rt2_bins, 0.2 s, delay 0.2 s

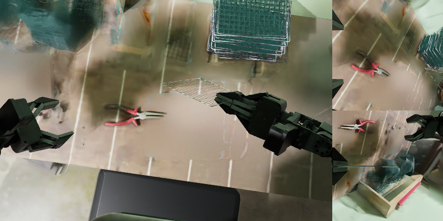R 318 -67 200, 30 89 -35, 88 -12 46, 3. L 220 281 130, 43 -57 -70, -79 -61 0, 74. Camera 158 28 907, 16 3 -99, 18 -98 0

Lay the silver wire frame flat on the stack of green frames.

0 132 116 128 107 97 99 255 128 128 128 128 128 128 76
